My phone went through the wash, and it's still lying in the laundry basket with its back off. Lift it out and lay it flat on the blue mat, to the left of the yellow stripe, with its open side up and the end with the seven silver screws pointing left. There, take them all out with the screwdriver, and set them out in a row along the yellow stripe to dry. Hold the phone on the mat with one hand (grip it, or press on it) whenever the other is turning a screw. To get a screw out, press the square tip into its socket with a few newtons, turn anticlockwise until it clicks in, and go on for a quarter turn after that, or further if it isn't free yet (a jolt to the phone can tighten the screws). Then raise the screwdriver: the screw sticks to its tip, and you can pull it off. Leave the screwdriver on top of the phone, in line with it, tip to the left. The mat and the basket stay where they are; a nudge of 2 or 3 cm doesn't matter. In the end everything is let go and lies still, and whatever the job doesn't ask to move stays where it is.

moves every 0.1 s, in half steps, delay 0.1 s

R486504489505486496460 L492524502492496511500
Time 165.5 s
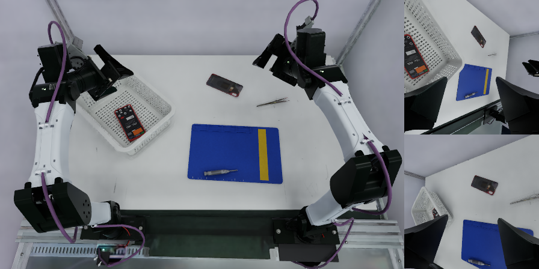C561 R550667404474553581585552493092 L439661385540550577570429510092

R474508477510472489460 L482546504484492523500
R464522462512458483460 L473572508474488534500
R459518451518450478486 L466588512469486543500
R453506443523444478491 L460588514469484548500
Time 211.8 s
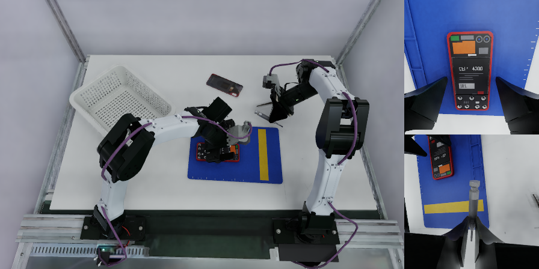C561 R558716385428569493521532592014 L516729359552586499496502400091

L506482504
L502498504
L501506502
L501506502
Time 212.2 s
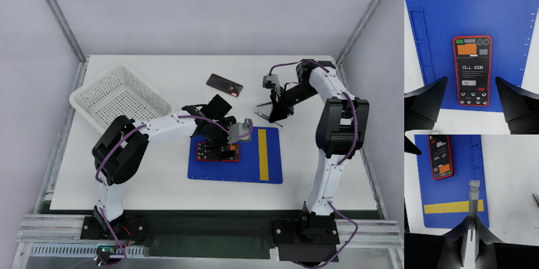C561 R558716385428569493521532592014 L517725359554584502496505400091

L501506502
L501504502
L501504502
L501504502
L501504502
L501504502
L501504502
R479494497509496509490 L487478500497506499500
R458488495515490517490 L474452497496514497500
R438482485517486527490 L463426497497518495500
R424468479522484532490 L457402498500522491500
R414456476523484535490 L454386497501524488500
R413450475524484537490 L457380498505528482500
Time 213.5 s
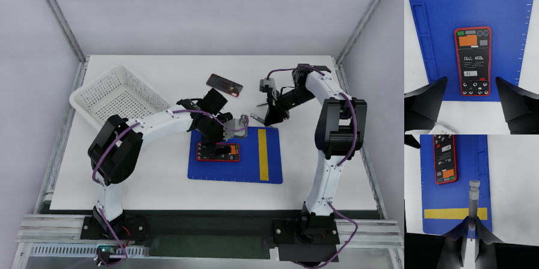C561 R553718382423564491515532594014 L513719361554584499492503400091

R414452476525484539490 L459386497506534480500
R419458474520486537490 L460402495504534480500
R414460468516486539490 L467416500509538478461
R410456463512486541490 L478424504513542472461
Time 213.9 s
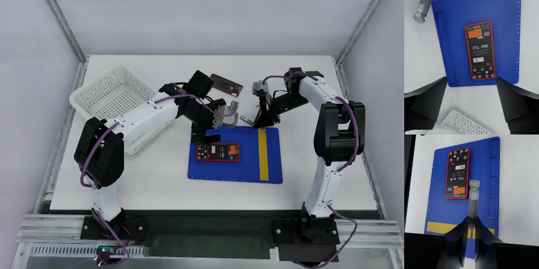C561 R542714377416553490505527596014 L507704365560580497483509402086

R422458470511490537490 L486440498512538474472
R438464472509490529490 L505450506517540470500
R452472474508492523490 L523454516523542465500
R466476480506494517490 L555458518530544460500
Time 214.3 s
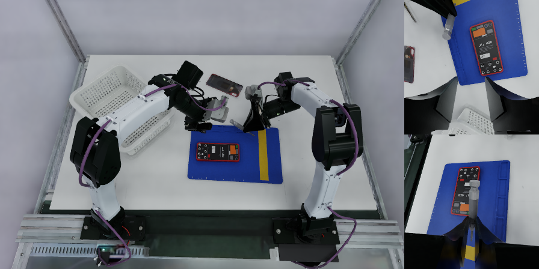C561 R533712373411544486497524597014 L505699368566574493471517406052

R475478485504496514490 L574462521531542459500
R481476493505498511490 L572474517525536464500
R487478495505500511490 L566496509515526475500
R486478493502500510490 L559510499508520483500
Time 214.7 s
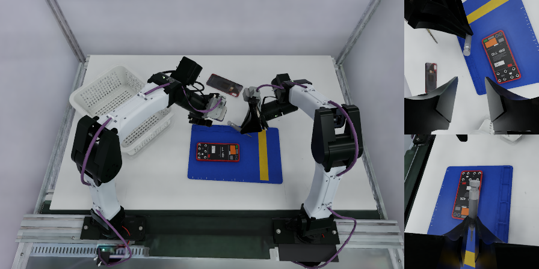C561 R531712371410542485494523597014 L511695372575565491462533414052

R488478493502500510490 L556516491505514487500
R489480494502498508490 L549516490501512488500
R491486495501498506490 L536512492500510491500
R494494496 L524520489496506495500
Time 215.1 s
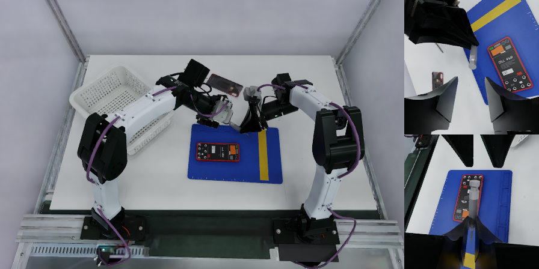C561 R530709371409539486494521597014 L518697373578562491459539418052

L518524487492504497500
L517526485491502500500
L516530483489502501500
L514536482490500502500
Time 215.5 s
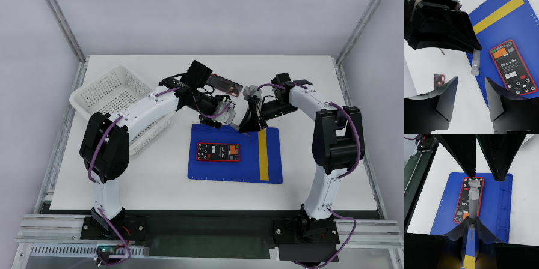C561 R529709370409538485493521597014 L520697373578562490459540418052

L510536484491500504500
L507532486491500504500
L504528489493500503500
L500526491493500503500
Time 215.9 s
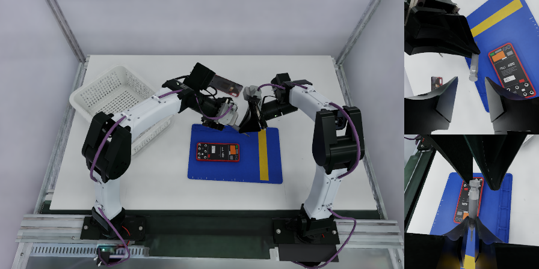C561 R529709370409538485493521597014 L522699372578562489459538417052

L500524491495500503500
L500524491495500503500
L500524491495500503500
L498522492495500503500
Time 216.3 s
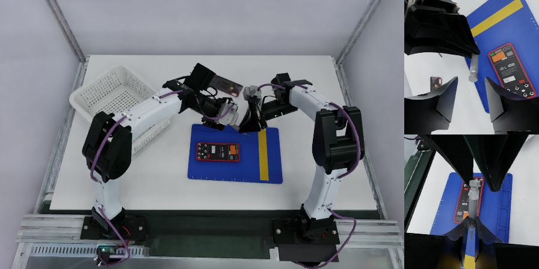C561 R529709370409538485493521597014 L522700372578562489459537417052

L499516494
L500508496
hold
hold
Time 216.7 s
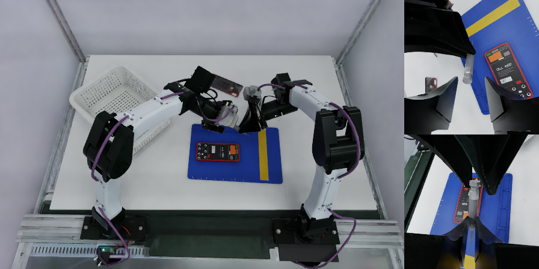C561 R529709370409538485493521597014 L522703371577562488459535416052

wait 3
L509504491496508502500
L517510485495512503500
L517510485495512503500
L521506488496512502488
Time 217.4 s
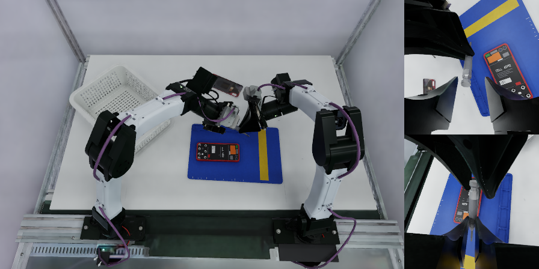C561 R529709370409538485493521597014 L523705370576563486457533416052

L519498493499510498488
L522492499501510497491
L520494500501508497500
L521494503503506496485
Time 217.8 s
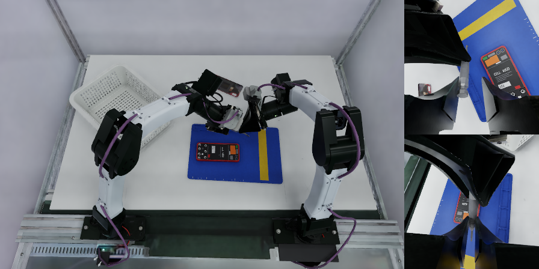C561 R529709370409538485493521597014 L525708369575564483455531416041

L518494505503504496485
L518490509505500496489
L515490508
L514488507
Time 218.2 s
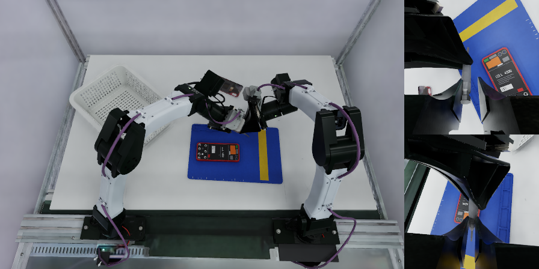C561 R529709370409538485493522597014 L527709369575564483454531417027

R502502504 L511488508
R502502504 L507488510
L507488510
L506488508
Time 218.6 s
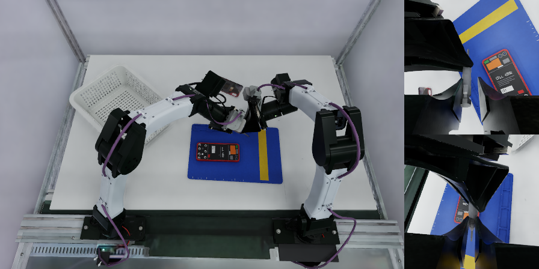C561 R529709370409538485493522597014 L527709369575564483454531417027

L506488508
L505488506
L503492505
hold
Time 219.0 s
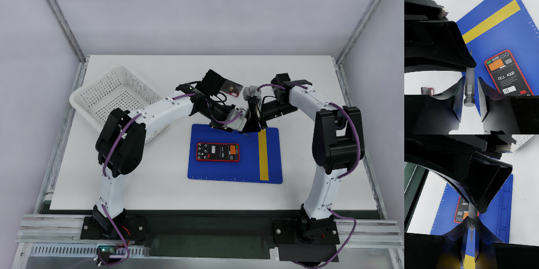C561 R529709370409538485493522597014 L528707370576563483455533417027

hold
hold
hold
L498502501500500500473
L498502501500500500473
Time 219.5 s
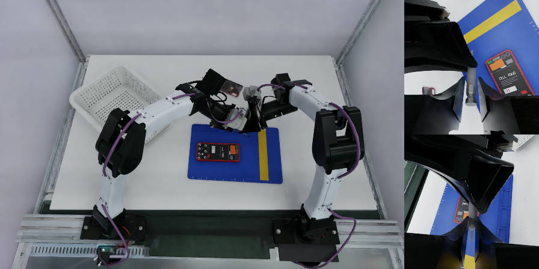C561 R529709370409538485493521597014 L528707370576563484455533417022

L500502500500500500483
L500502500500502500488
L500500500500502500488
L500500500500502500488
hold
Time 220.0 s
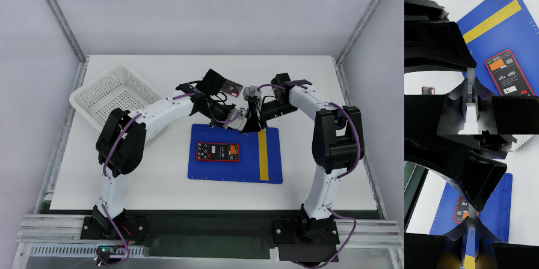C561 R529709370409538485493521597014 L528707370576564484455533417013

hold
R504496498500502500523
R506496499500504500523
R506496499500504500521
R505494497
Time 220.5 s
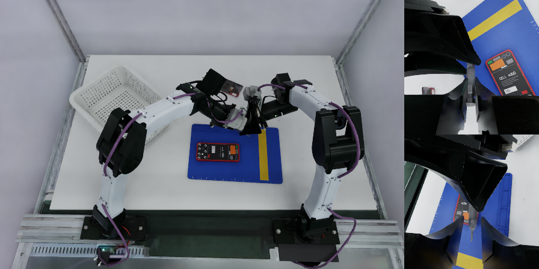C561 R529709371409538485493521598035 L528707370575564484454533417014

R518488496500506500500
R529482495502510499500
R543474497504514500500
R549464497507516501500
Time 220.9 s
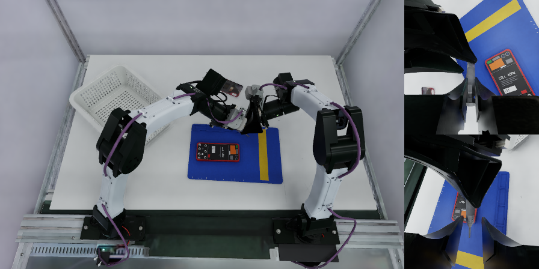C561 R531709372408538488496520598036 L528708370575564483454533417014

R537474494499522498488
R519488493492524497488
R499506485478530495491
R490514483469534495500
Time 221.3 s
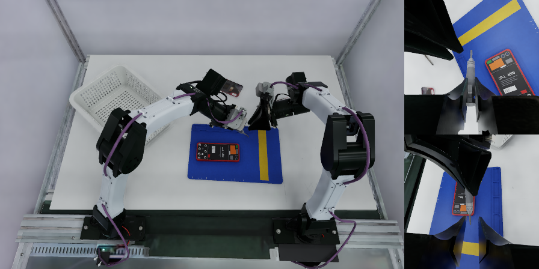C561 R537706373408538498506521598024 L528708370575564483454532417014

R486518480465540496500 L485498496498492510490
R486514480463542497500 L469498490496484524490
R488512484464544499500 L450498488496476537490
R490508489466544498500 L437492488498470547490
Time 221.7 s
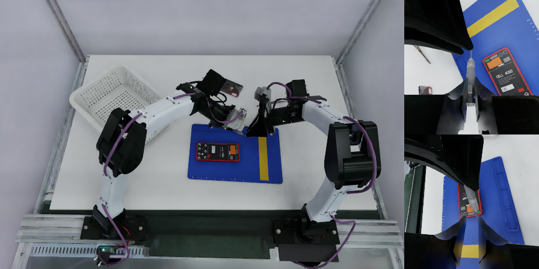C561 R536711369409541506523537590024 L526709370572567484454529416014

R490510489467544500500 L430486487500468551490
R490512487466544498500 L423480486501466555490
R491514486467544500500 L417480488501466555490
R491514486467544500500 L415482489502464556490
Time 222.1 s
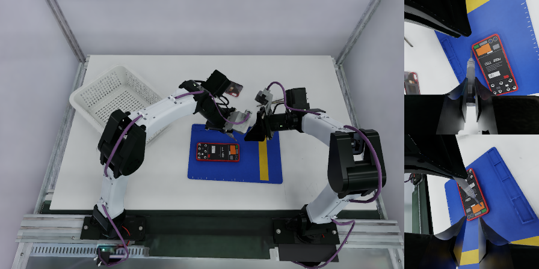C561 R535714367412545516540552575024 L520710368557581489458517411014

R493514486467546500500 L414484487502464556490
R493514486466546498500 L414484485503464558490
R492514488467546500500 L414486485503466558490
R492514488467544500500 L411490484501466559490
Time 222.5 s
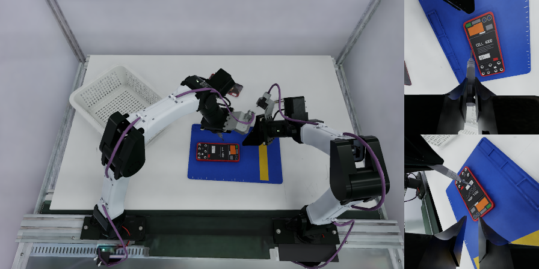C561 R535718364416550524554564555024 L511707366538592496466510406014

R488522488471536498500 L421500486501468553490
R483526488474526497500 L429510489499472549490
R472522498484512499500 L452522496500496538490
R467520505490502498500 L474530506502518528490
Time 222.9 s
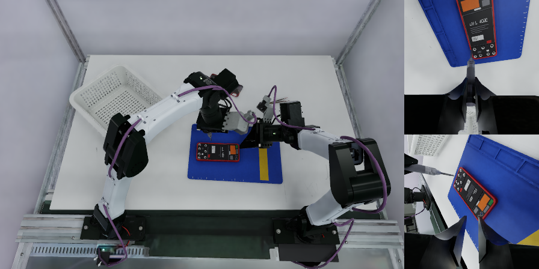C561 R533721362421555527561571536024 L504705365521598499475504403014

R463526497490494498500 L490536507500526518490
R463522496491488500500 L501538506497526512490
R472510498496490502500 L500528504497518508490
R482510500498494501500 L497524504497508508490
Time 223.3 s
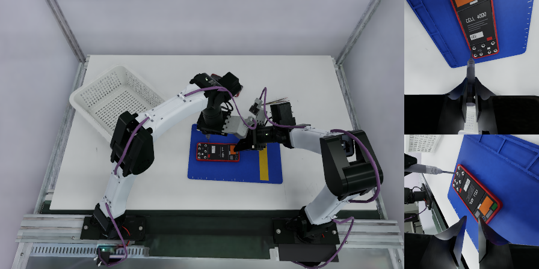C561 R528725361421557521561573533024 L504709366515599497467502406014

R488514499497496499500 L491524500498500510490
R491510500 L491520500499498507490
R492510502498498501500 L491516500499498507490
R495510503498498501500 L490512498499498507490
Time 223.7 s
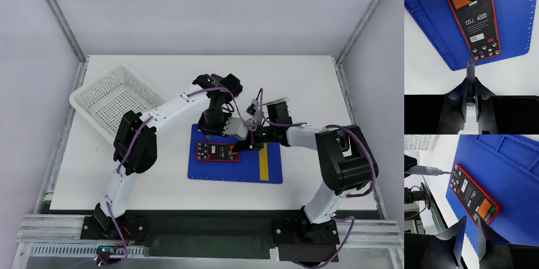C561 R527728361421558518561573531024 L504712367513599495465500406014

R495512504 L488512497499498507490
R495514504497498499500 L488512497499498507490
R496514502497500499500 L489512496499498507490
R499516498 L489512496499498507490
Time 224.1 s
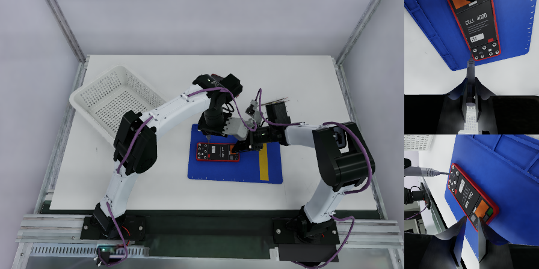C561 R527729361421559516561574530024 L504712367513599495465500406014

R500516496 L488512497499498507490
R500516496 L490510498499498507490
R500516496 L490508498501498506490
R502516495 L496504500
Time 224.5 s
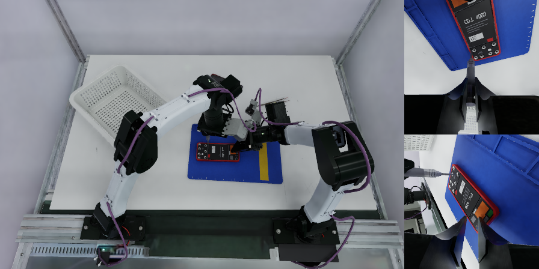C561 R527729361420558516560574530024 L503713367512599495465500406014

R503516496
R505516496
R504516494 L502496499
R504514494
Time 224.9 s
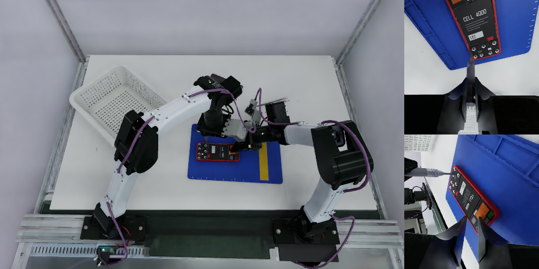C561 R526729362420557516559575530023 L503713367510599496466499406014

R506514493
R506514493496500495500
R506514493496500495500
R505514491496500495500
R506514493496500495500
R506514493496500495500
R505516496497500495500 L499500498
R504520500500500496500 L497502495498500501490
R504522500 L496506495
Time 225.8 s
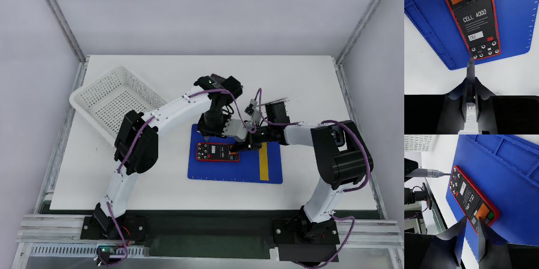C561 R526729362419556516559575530023 L503713366510599495466499406014

R504524500 L496510495496500502490
R507524497497502493500 L498516496
R509524491493502490500 L498518496495500503490
R511524490493502490500 L498524496494500505490
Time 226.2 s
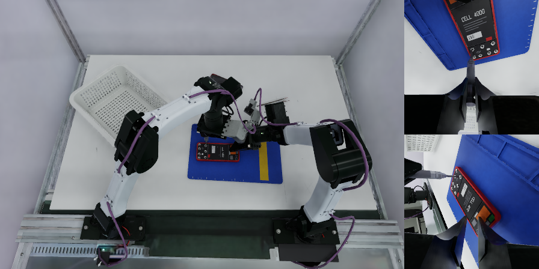C561 R525729362418555516557576532023 L502714366509599495466498406014

R511524490493502490500 L498528496494500505490
R511524490493504490500 L499530498494500505490
R511526490493504490500 L499522498495500504490
R511524490493502490500 L499522498495496503490
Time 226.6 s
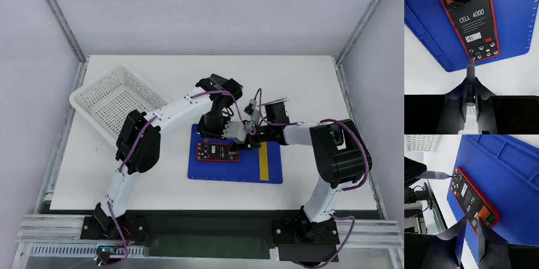C561 R525729362418555516557576532023 L502716366508600494466497406013

R511524490493502490500 L499522498495490504490
R511524490493502490500 L499522498495486504490
R511524490493502490500 L499522498495482504490
R511524490493502490500 L499522498495486504490
R511526490493502490500 L499522498495490503490
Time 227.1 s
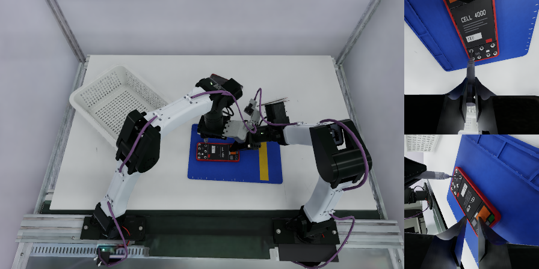C561 R525729362418555516557576532023 L502716366508600494471497404014

R511524490493502490500 L499522498495494503490
R511524490493502490500 L499522498495496503490
R511524490493502490500 L499522498495498503490
R511524490493502490500 L499522498495498503490
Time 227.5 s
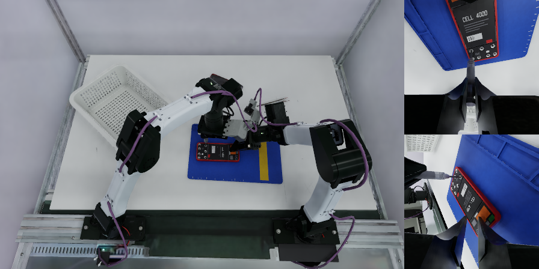C561 R525729362418555516557576532023 L502716366508600495473497404014

R511524490493502490500 L499520498495498503490
R511524490493502490500 L499520498495500503490
R511524490493502490500 L498520496495500503490
R511524490493502490500 L498520496495500503490
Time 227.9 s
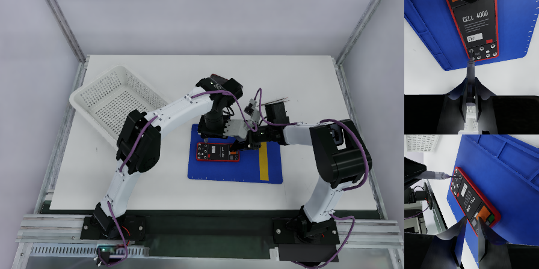C561 R525729362418555516557576532023 L502716366508600495474497404014

R511524490493502490500 L498520496495500503490
R511524490493502490500 L497520495495500503490
R511524490493502490500 L499520494495500503490
R511524490493502490500 L499520494495482504490
R511524490493502490500 L497520495495464504490
R511524490493502490500 L496520497495432504490
R511524490493502490500 L496520497496406506490
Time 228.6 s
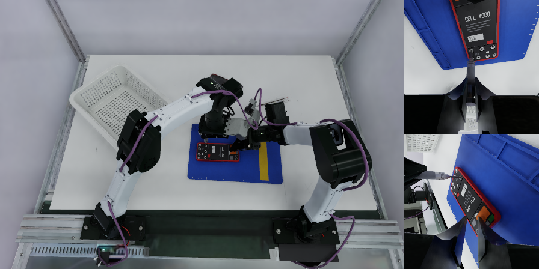C561 R525729362418555516557576532023 L502716366508600496482497402014

R511524490493502490500 L498520496496386506490
R511524490493502490500 L498520496498374505490
R511524490493502490500 L498520496497368504490
R511524490493502490500 L496520497498364505490
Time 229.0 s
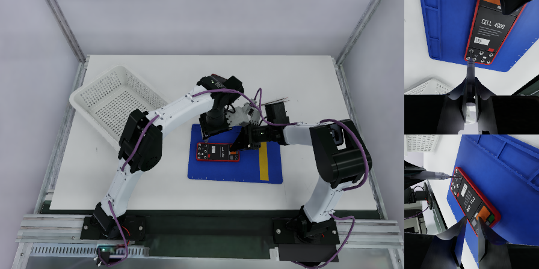C561 R525729362418555516557576532023 L502716366507600501530499405014

R511524490493502490500 L496520497498364505490
R511524490493502490500 L496520497498364505490
R511524490493502490500 L496520495499364507490
R511524490493502490500 L496520495499364507490
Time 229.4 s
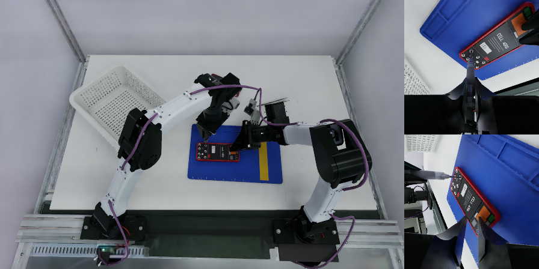C561 R525729362418555516557576532023 L502716366504600506580500440014

R511524490493502490500 L494520496499364507490
R511524490493502490500 L494520496499364507490
R511524490493502490500 L494522496499364507490
R511524490493502490500 L493520494499364507490
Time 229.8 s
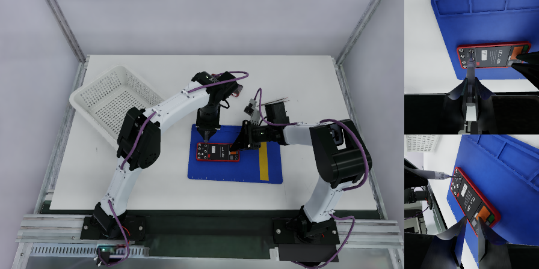C561 R525729362418555516557576532023 L502716366498600508600502498014

R511524490493502490500 L493520494500362509490
R511524490493502490500 L492522493500362509490
R511524490493502490500 L492522493500362509490
R511524490493502490500 L490522494500362509490
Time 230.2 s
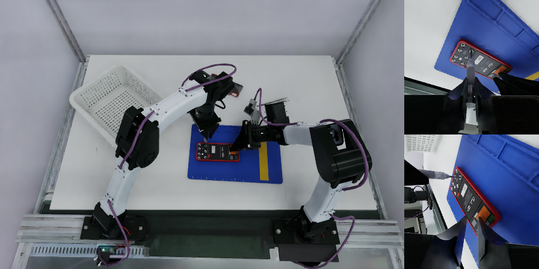C561 R525729362418555516557576532023 L502716366492600505582504557014

R511524490493502490500 L489522494500382509490
R511524490493502490500 L489522494499400507490
R511524490493502490500 L492518497499432507490
R511524490493502490500 L494514501500458504490
